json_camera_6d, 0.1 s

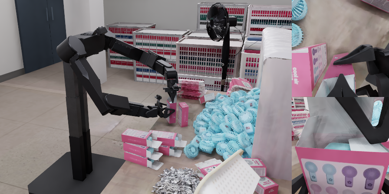R 161 76 2007, 93 -12 36, 38 32 -87, 79. L 170 27 1956, 7 100 5, -98 7 -16, 0. Camera 866, 0 -94 -34
{"right": {"position": [0.161, 0.076, 2.007], "rotation": [0.015, -0.939, -0.344, 0.379, 0.324, -0.867], "gripper": 0.079}, "left": {"position": [0.170, 0.027, 1.956], "rotation": [0.164, 0.042, -0.986, -0.984, 0.074, -0.161], "gripper": 0.000}}

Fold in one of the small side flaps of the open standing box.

{"right": {"position": [0.163, 0.074, 2.005], "rotation": [0.007, -0.941, -0.338, 0.369, 0.316, -0.874], "gripper": 0.075}, "left": {"position": [0.170, 0.005, 1.962], "rotation": [0.175, 0.066, -0.982, -0.983, 0.075, -0.170], "gripper": 0.000}}
